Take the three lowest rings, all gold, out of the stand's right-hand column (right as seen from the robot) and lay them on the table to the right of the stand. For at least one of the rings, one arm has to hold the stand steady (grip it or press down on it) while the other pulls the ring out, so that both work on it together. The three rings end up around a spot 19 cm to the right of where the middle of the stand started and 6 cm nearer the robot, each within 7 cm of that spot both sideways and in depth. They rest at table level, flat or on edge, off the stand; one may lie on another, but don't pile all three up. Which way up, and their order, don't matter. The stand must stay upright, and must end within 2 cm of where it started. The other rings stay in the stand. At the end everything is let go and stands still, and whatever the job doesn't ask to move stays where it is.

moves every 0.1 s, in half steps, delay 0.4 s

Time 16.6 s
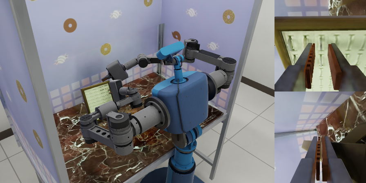C534 R441720606414549488548587506002 L453733593447549569525587458014

hold
R500500500
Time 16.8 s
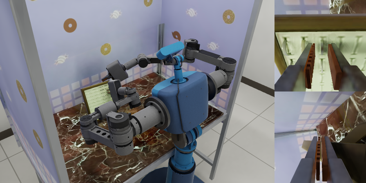C534 R441720606414549488548587506002 L451734595447549569526587458014

L500500500500500500487
L500502500500500500487
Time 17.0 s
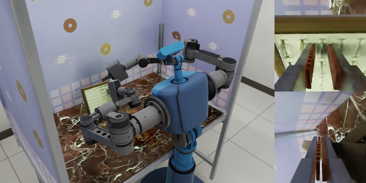C534 R441720606414549488548587506002 L451735595447549569526587458014

hold
hold
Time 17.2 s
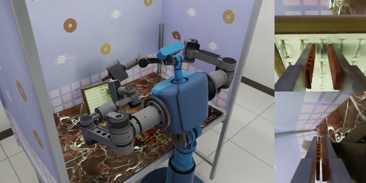C534 R441720606414549488548587506002 L451735595447549569526587458014

hold
hold
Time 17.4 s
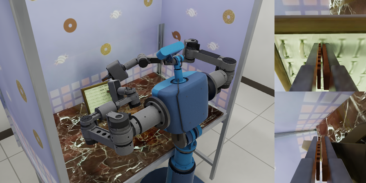C534 R441720606414549488548587506002 L451735595447549570526587458002

L504498495
L506496492
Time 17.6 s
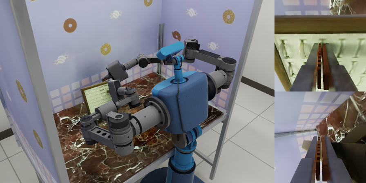C534 R441720606414549488548587506002 L451735595447549570525587458001

R500502500 L508492488
L509490484
L513488479
L515484476
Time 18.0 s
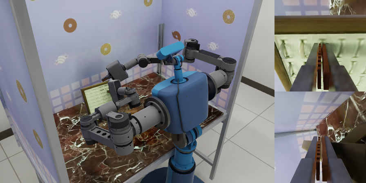C534 R441720606414549488548587506002 L452735595447549570525587458001

L535500480495502496500
L551516486491504495500
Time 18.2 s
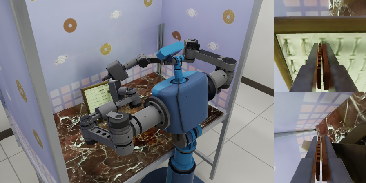C534 R441720606414549488549587507002 L453734594448549570525587458001

R501502498 L561544502485510490500
L565566516478514486500
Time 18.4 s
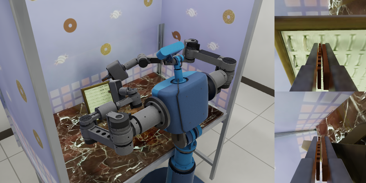C534 R441720606414549488549587507002 L454732591448549570525587458001

L560578522473516482500
L555584525470516480500
